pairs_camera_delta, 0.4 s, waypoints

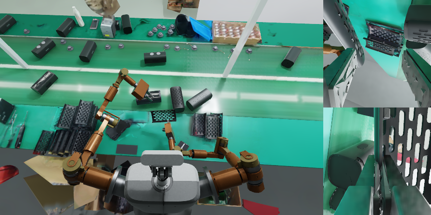R 52 110 1366, -10 -75 66, -24 -63 -74, 0. L -78 -72 1363, 73 59 33, 24 -68 69, 32. Camera 1410, -1 -46 -89

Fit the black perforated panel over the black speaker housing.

R: position x=+29 y=-76 z=-17 rotation rx=+17.1 ry=+3.3 rz=-2.0 | L: position x=+0 y=+1 z=+0 rotation rx=+0.0 ry=+0.0 rz=+0.1 grip=+1
